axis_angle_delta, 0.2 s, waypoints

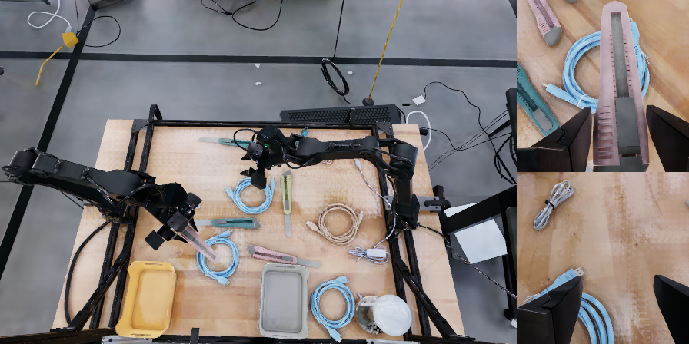R 149 60 97, 4 77 -64, 100 -7 -2, 49. L -90 207 128, -36 -49 -79, -80 61 -1, 35. Camera -295 4 1033, 41 1 -91, 2 -100 0

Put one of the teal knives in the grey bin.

right position: 1.2 -0.2 -0.4; rotation: -0.99 -0.11 -0.01 0.7; gripper: 5.0
left position: -1.1 0.9 -0.1; rotation: 0.15 -0.12 -0.98 3.9; gripper: 0.0
